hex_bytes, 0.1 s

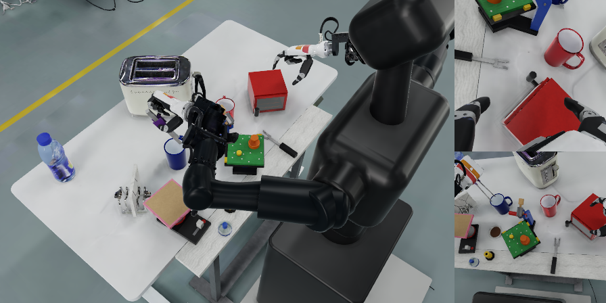R 197 935 1025, -55 74 -38, -76 -26 60, 80, tips -15 81 203, -18 183 213, -23 117 143, -43 121 142, -62 127 142. L -206 884 758, -60 78 -16, -32 -5 94, 19, tips 1 126 182, 6 172 183, 14 135 130, 34 139 128, 53 146 128. Camera 1135, 0 81 59, 100 0 0

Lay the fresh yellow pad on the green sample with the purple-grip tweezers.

8008008008008008002FD8008008008008008008008008008008008008008008007DC80C8388137F97E6CF6800800800800800800800800800800800800800800800
